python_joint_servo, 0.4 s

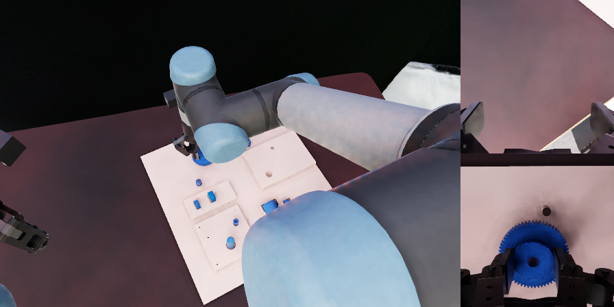R joints -170 -65 106 -131 -90 -5, 541 -20 49, 0 0 -100, 25 -97 0, 32. L joints -203 -118 115 -90 -91 17, 331 254 319, 3 -3 -100, -64 -77 0, 85. Camera 143 4 759, 46 -11 -88, -22 -98 0
right.servo_j([-2.972, -1.135, 1.858, -2.291, -1.569, -0.081])
right.gripper.move(0.032)
left.servo_j([-3.544, -2.055, 2.013, -1.573, -1.585, 0.300])
left.gripper.move(0.085)

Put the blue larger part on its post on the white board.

right.servo_j([-2.973, -1.128, 1.860, -2.301, -1.568, -0.081])
right.gripper.move(0.000)
